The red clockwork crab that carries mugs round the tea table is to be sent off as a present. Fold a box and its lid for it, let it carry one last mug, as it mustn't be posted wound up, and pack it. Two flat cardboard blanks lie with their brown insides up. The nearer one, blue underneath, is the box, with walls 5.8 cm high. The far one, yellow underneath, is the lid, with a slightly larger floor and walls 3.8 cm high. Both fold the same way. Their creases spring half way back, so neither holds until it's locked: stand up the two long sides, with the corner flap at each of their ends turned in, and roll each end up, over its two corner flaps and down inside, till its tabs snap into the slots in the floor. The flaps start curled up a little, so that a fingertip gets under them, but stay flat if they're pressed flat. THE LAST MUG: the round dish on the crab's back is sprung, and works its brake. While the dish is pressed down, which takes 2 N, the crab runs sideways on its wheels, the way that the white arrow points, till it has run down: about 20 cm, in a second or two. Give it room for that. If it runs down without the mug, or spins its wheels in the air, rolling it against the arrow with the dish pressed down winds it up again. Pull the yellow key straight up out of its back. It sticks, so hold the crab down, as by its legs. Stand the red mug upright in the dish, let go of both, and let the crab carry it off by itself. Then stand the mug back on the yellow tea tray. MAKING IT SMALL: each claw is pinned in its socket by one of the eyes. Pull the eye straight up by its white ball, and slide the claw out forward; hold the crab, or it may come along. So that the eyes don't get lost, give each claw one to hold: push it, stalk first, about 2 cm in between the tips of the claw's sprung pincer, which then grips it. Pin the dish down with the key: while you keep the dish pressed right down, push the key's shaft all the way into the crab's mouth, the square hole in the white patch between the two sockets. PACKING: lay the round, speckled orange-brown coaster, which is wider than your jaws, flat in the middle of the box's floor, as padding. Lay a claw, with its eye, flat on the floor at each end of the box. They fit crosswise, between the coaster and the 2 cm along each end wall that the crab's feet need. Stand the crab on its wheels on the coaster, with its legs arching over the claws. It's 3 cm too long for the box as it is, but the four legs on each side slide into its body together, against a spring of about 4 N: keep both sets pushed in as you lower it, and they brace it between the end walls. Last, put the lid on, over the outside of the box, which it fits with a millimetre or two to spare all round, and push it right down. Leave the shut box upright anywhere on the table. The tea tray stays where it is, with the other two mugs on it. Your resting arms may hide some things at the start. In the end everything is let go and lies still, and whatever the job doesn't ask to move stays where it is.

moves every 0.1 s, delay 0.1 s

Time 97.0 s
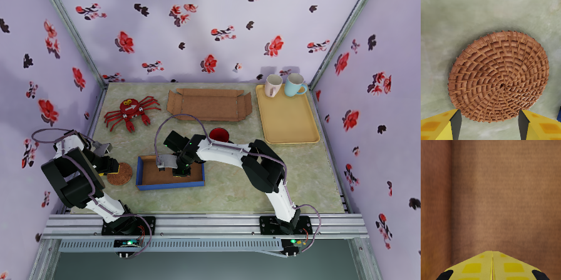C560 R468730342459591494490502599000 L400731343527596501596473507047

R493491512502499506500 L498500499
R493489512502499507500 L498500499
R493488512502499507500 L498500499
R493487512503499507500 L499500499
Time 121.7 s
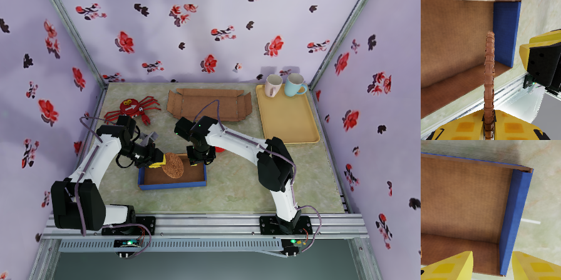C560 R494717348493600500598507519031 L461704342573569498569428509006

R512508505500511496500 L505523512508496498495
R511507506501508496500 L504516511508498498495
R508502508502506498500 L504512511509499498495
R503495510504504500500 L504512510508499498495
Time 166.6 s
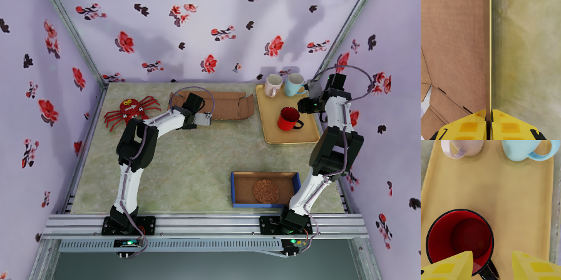C560 R607704412488582556598501519032 L480732414500583556500556417003

R499504499 L504499448487500500498
R493505496496495499500 L505499447487500500498
R487506493494490498500 L503500447487499500498
R484506492493488498500 L501501450487499501498
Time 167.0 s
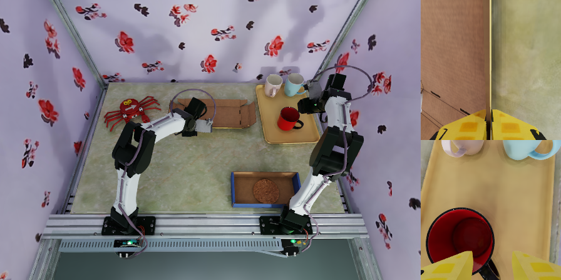C560 R607705411487583554598501521032 L481731401500589546500546411003

R483505493493486497500 L501501448487499501498
R478506494492483497500 L501501446486499501498
R477509494491483498500 L501501448487499501498
R476514493490483498500 L501501446486500501498
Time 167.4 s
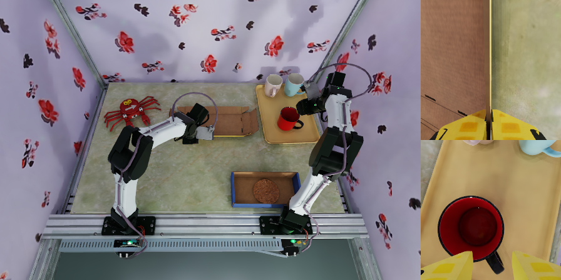C560 R603702409484586549594498534032 L483730387500593536501536407003

R476520492488482498500 L500502444486499501498
R477523491487484499500 L499502447486499501498
R477522492487483499500 L499502445485499501498
R477521490487483498500 L499501444485499501498
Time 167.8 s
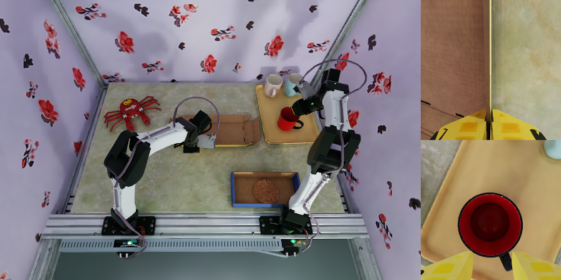C560 R598703406480589540588498548032 L485730374500596527502527404003

R479520491487484498500 L498501447486500502498
R478521489487483498500 L499501444485500502498
R477521488486482498500 L500501443485499502498
R479521488486484498500 L499502446485499502498
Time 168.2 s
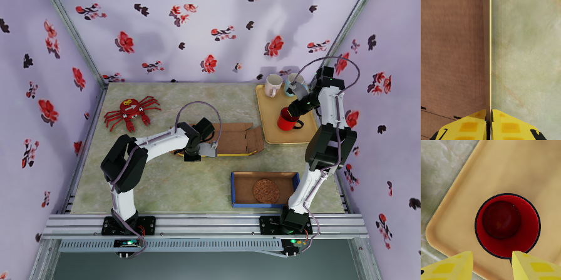C560 R594703405479592533580498559032 L486730363501598519503519402003

R477521488486483498500 L507502449486499502498
R476521486485482498500 L514501452486499502498
R479521487486484498500 L514501460488499502498
R478521486485483498500 L524501470490500502498
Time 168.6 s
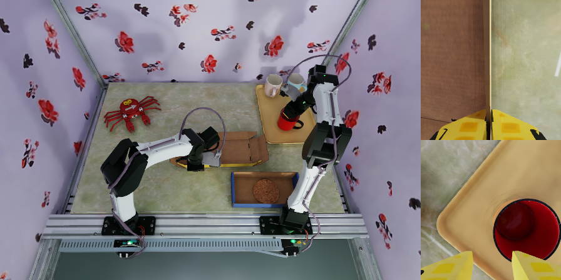C560 R588704403478595521569500573032 L491730349501600508503508400003

R478521484484482497500 L533501482493499502498
R481520486486485498500 L530503489494499502498
R479520484485484498500 L531506490495500503498
R478520482484483497500 L531507491495500504498
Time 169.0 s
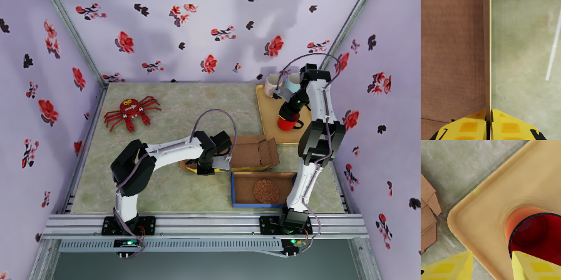C560 R583705401479597513558502581032 L501729346503600506504506400003

R481519485485485498500 L527507492496501504498
R478520482486483497500 L523512492496501504498
R477521480486481496500 L516516492495501505498
R475520479489479495500 L509515493495501505498
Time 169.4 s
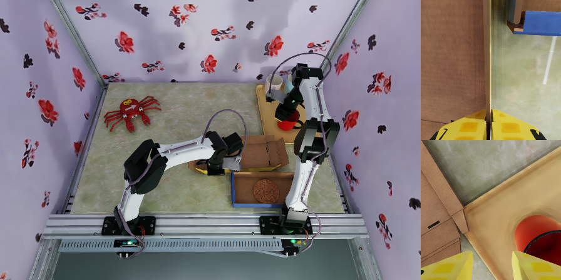C560 R578706399481598504546505589032 L510730346503600505505505400003

R473521480491478495500 L505513493496501504498
R474522479493478494500 L500509492496502503498
R475519480496478494500 L500507493496502503498
R476511484501478494500 L500507492496502503498
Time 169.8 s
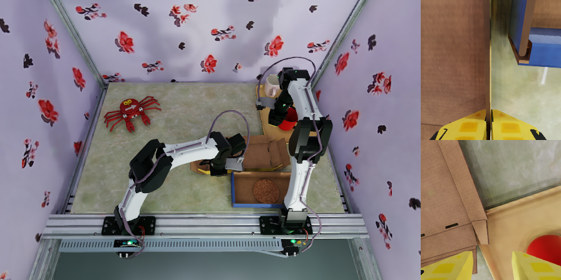C560 R570711394486599494527510596032 L512731346502600504506504400003

R476504489506478495500 L500507492496502503498
R478508492504480495500 L500507493496502503498
R482515495501483496500 L500507493496502503498
R486520497499487496500 L500507492496502503498
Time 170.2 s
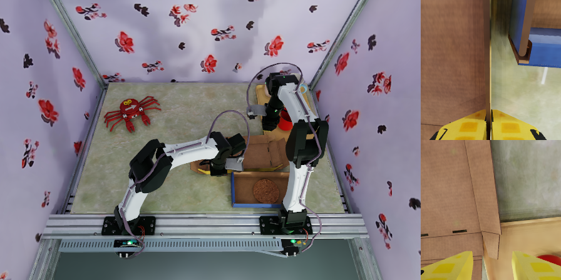C560 R563713390493600495505506600032 L512731346502600504506504400003

R492523496496491497500 L500507493496502503498
R495524497494495498500 L500507493496502503498
R497523497493497498500 L500507493496502503498
R497525497492497498500 L500507492496502503498
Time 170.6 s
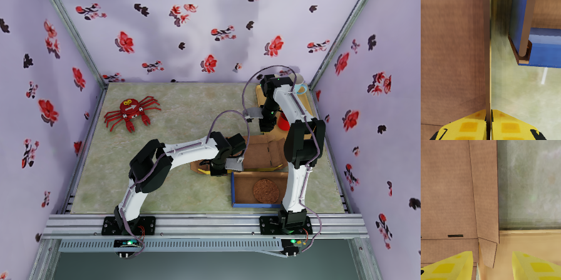C560 R562715390495600495499505600032 L512731346502600504506504400003

R497528497491498498500 L500507493496502503498
R496528497491498498500 L499507493497502503498
R496527497491498499500 L499506493497502503498
R496523497492498499500 L499506493497502503498
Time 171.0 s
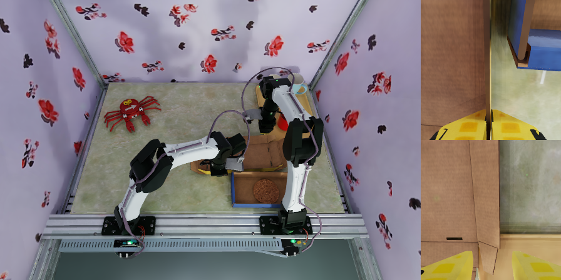C560 R562718390496599491498509600032 L512731346501600503506503400003

R496520497493498499500 L499506493497502503498
R496517497494499499500 L499506493497502503498
R496515497494499499500 L499506493497502503498
R496515497494499499500 L498506494498502503498
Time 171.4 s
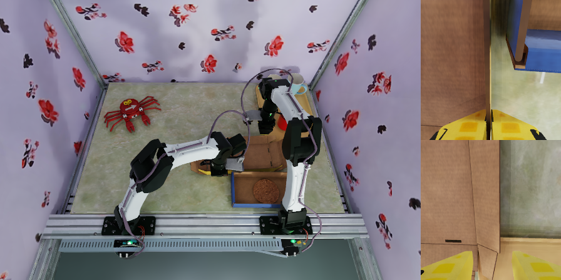C560 R562720390496599490498510599032 L512732345501600503505503400003

R496515497494499499500 L498504496
R496515497494499499500 L498503498
R496515497494499499500 L498503498
R496513496495499499500 L498503498
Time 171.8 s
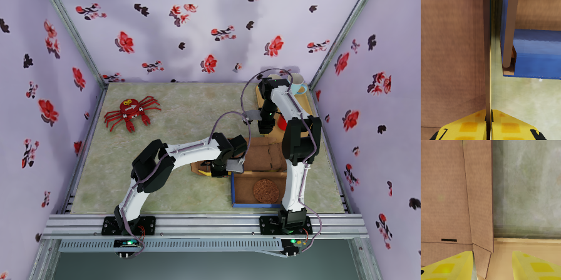C560 R562721390496599489498511599032 L512732345500600502505502400003

R496509496496499499500 L498503499
R496508496496499500500 L498503498
R497508496496499500500 L498503498
R497508496496499500500 L498503498
R497508496496499499500 L498503499
R497508496496499499500 L498503499
R497508496496499500500 L498503498
R497508496496499500500 L498502498
R497508496496499500500 L498503498
R497508496496499499500 L498503498
R497508496496499500500 L498503499
R497508496496499500500 L498503499
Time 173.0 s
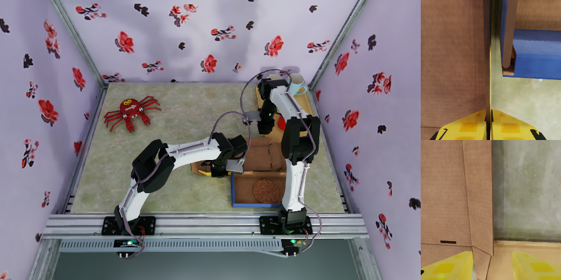C560 R562722390496599488498512599032 L512732345500600502504502400003

R497507496497499500500 L498502498
R497506496497499500500 L498502499
R497507496497499500500 L498503499
R497507496497499500500 L498502499
R497507496497499500500 L498502499
R497507496497499500500 L498503499
R497507496496499500500 L498503498
R497506496497499500500 L498503499
R498505496497500500500 L498503499
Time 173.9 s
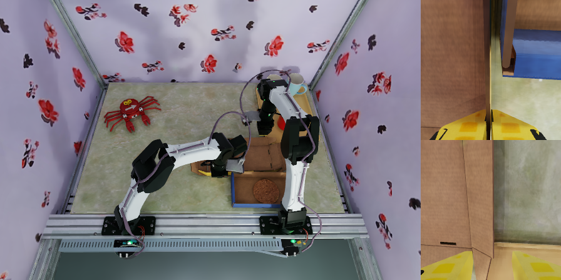C560 R561723390496599487497513599032 L512732345500600502504502400003

R499502497 L498502499
R499502497 L498502499
R499502497 L498502499
R499502497 L498502499
R499502497 L498503498
R499502497 L498503499
R499501497 L498503499
R499501497 L498502499
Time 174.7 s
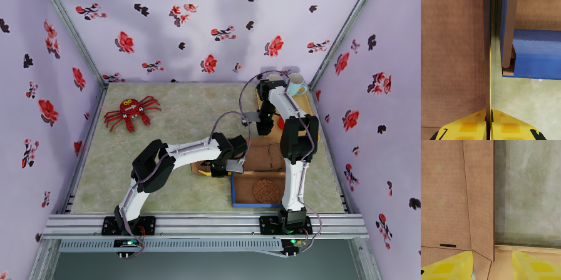C560 R561723390496599486497514599032 L512732345500600502504502400003

R500500497 L498502499
R499500497 L498502499
R499500497 L498502499
R500500497 L498502499
R500500497 L498502493499500501507
R500500497 L499502487
R500503490495500499500 L499501482
R501505482491500498500 L499501477
R502507475487500497500 L497500477
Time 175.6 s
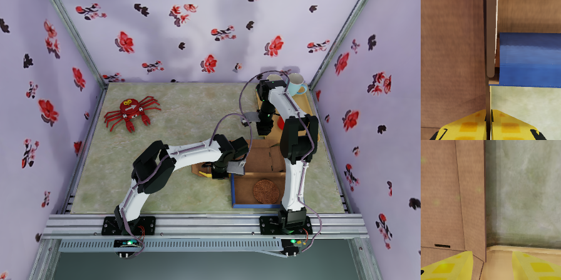C560 R561723390497599486497514599032 L513733342499600502503502400003

R503509470485500496500 L496499479
R503507473487501497500 L495499481
R504506474487501497500 L495499482
R504505476488501496500 L495499483
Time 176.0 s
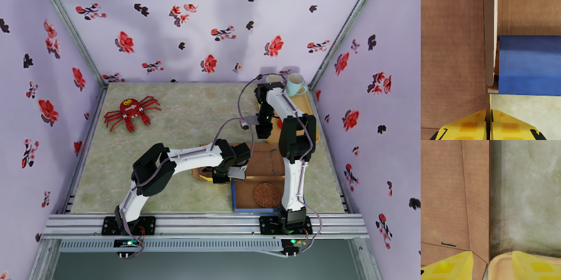C560 R561725385498597477496523597032 L514733338498600502503502400003

R504505477488501496500 L495499483
R504505477489501496500 L495499484
R504504480490502497500 L495499485
R505503483492502497500 L495502487
